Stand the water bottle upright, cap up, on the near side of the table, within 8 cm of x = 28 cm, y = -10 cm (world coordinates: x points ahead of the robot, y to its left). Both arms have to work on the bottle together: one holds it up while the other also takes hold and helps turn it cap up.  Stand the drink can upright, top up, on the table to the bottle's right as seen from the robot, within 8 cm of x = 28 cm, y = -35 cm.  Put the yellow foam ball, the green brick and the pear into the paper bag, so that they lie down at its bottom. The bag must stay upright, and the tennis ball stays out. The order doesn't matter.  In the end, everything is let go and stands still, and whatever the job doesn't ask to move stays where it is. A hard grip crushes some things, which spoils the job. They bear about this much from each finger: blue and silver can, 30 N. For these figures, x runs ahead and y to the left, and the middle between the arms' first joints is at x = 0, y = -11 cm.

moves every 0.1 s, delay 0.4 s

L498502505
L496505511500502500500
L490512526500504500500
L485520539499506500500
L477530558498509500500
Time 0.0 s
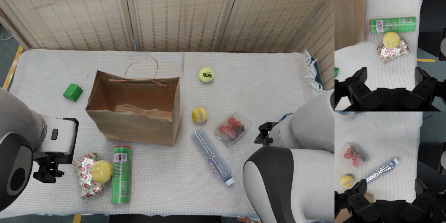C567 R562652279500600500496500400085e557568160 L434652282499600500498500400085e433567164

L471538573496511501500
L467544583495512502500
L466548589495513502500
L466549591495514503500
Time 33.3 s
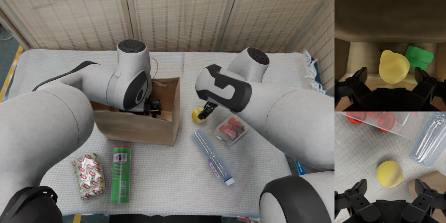C567 R538707339472596494447479418085e557577247 L478699328499598481400500509085e443574245

hold
R500504500 L500494500
R499508500 L500488500
R496518500 L500472501
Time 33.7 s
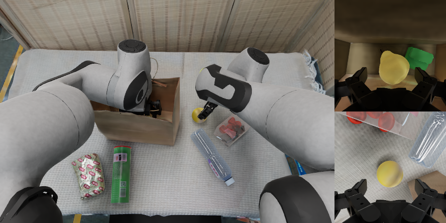C567 R538707339472596494447479418085e557577247 L478699327498598480400500509085e443574245

R494527501 L500456502
R491535503 L500433502
R490541505 L500416502
R490537506 L501405501
R492531507 L502401500
R494521508 L504402500
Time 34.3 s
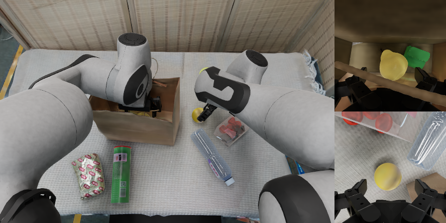C567 R538710337472596493447478418085e557578248 L478693329497598479400499509085e443573243

R496513510 L505406500500500497500
R497508511 L503417498500497496500
R497506511 L501428495500494496500
R497507511502500501460 L492448487500487496500
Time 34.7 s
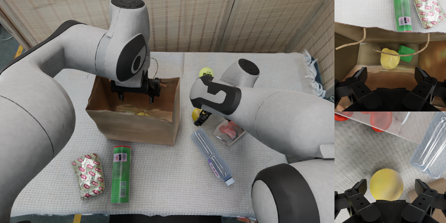C567 R536718336472596492447478418085e557581252 L477665331495598480400497509085e442568235

R496507511502500501460 L484464479501480497500
R497507510501500501460 L473480468502472497500
R497507508501500500460 L465490459503467497500
R498505505500500500460 L460501450504463498500
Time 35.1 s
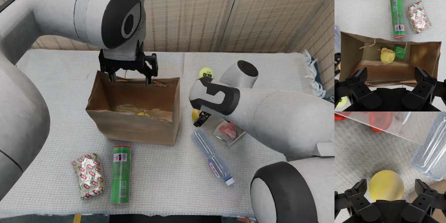C567 R536719336472596492447478418085e556582253 L475639331494598482400495505085e441566230

R499504503500500500460 L458508445505461498500
R500503500500500500460 L458514443507460498500
R501503499500500500460 L459518442507460498500
R501503499 L459521442508460498500
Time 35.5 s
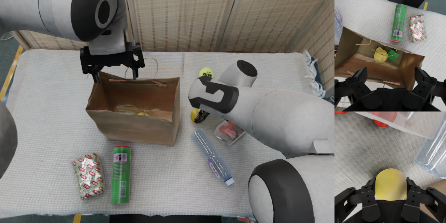C567 R535720338471596494448479417048e556583254 L466631327496598482403492477085e439563222

R501503499 L459523443508460499500
R501503499 L460524444508460499500
R501503499 L460525445508460499500
R501503499 L461525447509460499500
